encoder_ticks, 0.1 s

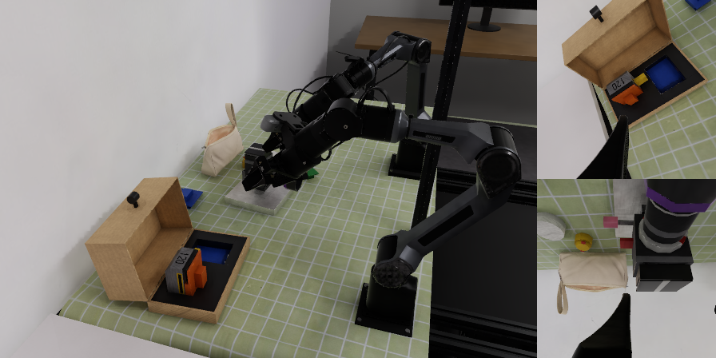R joints 58 104 -82 -45 56 -99, 338 -4 187, 70 -4 -71, 8 100 1, 80. L joints 0 55 -52 0 47 32, 263 307 258, 73 -2 -68, -35 -87 -35, 80. Camera 0 1059 745, 27 -81 -52, -95 -32 0
2706,3236,1119,1532,2682,925,80,2048,2677,1460,2048,2583,2411,80

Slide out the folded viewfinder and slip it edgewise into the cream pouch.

2712,3243,1116,1527,2687,924,80,2046,2678,1462,2050,2599,2409,81
